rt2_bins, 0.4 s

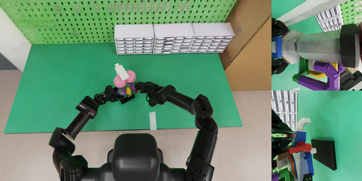R 625 -24 163, 61 48 -63, -51 85 16, 8. L 575 94 129, 50 -77 -41, -86 -51 -8, 56. Camera 28 -7 1248, 45 0 -89, 0 -100 0

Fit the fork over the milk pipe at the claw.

0 128 127 129 127 127 127 200 127 127 128 128 128 128 153
